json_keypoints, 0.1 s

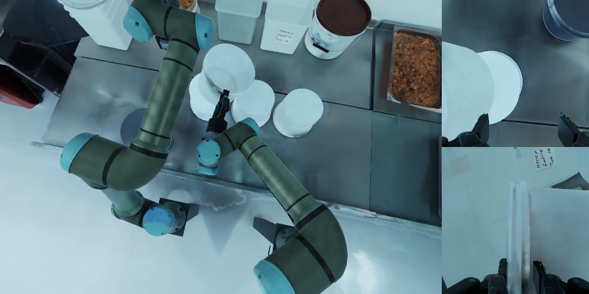R 538 143 358, 100 0 1, 1 34 -94, 29. L 643 340 415, 0 0 -100, -10 100 0, 73. Camera 136 73 1110, 24 5 -97, 20 -98 0
{"right": {"points": [418.4, 143.5, 357.0, 538.1, 134.5, 381.5, 538.7, 151.3, 335.3]}, "left": {"points": [643.4, 340.1, 534.5, 638.6, 385.9, 414.4, 647.6, 293.7, 414.7]}}

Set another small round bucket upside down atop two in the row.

{"right": {"points": [419.2, 139.0, 368.7, 539.2, 131.4, 376.6, 539.3, 146.2, 362.8]}, "left": {"points": [620.8, 416.1, 545.5, 609.2, 468.3, 425.4, 632.6, 363.3, 425.6]}}
